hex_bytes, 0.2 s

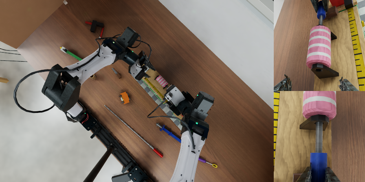R 170 765 66, -23 79 57, 72 -26 65, 13. L 57 741 167, 78 42 -45, -62 49 -61, 44. Camera 911, -1 99 11, 100 1 0

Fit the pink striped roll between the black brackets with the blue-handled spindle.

8037FE808800800800FFF800800800800800800826
